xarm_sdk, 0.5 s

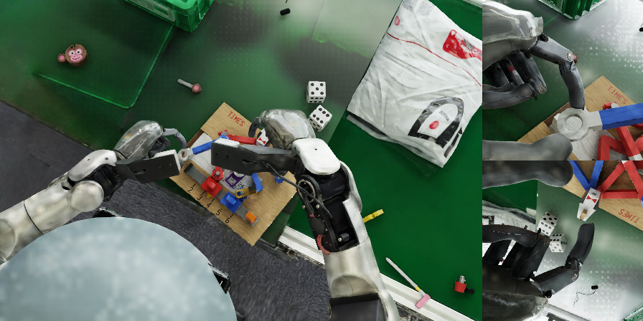R 413 22 212, -17 26 -95, 81 59 1, 37, tips 93 96 104, 39 148 135, 15 103 70, -4 109 76, -20 104 68. L 350 160 133, 26 -69 -68, -96 -25 -12, 23, tips 93 -108 96, 40 -139 132, 15 -102 70, -3 -112 70, -17 -107 70. Camera 141 -94 1157, 24 13 -96, 47 -88 0
right.set_servo_cartesian([413.0, 22.1, 212.2, 179.2, -18.3, 126.3])
right.set_gripper_position(347)
right.move_thumb(93.3, 96.0, 104.3)
right.move_index(39.4, 147.6, 135.4)
right.move_middle(14.8, 103.2, 69.6)
right.move_ring(-3.6, 108.7, 76.2)
right.move_little(-19.6, 104.4, 68.1)
left.set_servo_cartesian([349.6, 160.1, 133.4, -170.2, -46.7, -82.5])
left.set_gripper_position(227)
left.move_thumb(93.3, -107.6, 95.9)
left.move_index(40.3, -139.5, 132.2)
left.move_middle(15.2, -101.6, 70.0)
left.move_ring(-2.6, -112.0, 70.2)
left.move_little(-17.0, -107.0, 70.0)

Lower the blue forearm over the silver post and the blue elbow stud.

right.set_servo_cartesian([413.1, 22.1, 212.4, 179.2, -18.3, 126.3])
right.set_gripper_position(392)
right.move_thumb(93.1, 96.5, 104.3)
right.move_index(39.4, 146.8, 135.3)
right.move_middle(14.8, 103.2, 69.7)
left.set_servo_cartesian([354.7, 122.9, 142.4, -167.4, -48.2, -88.0])
left.set_gripper_position(0)
left.move_middle(15.2, -101.6, 70.1)
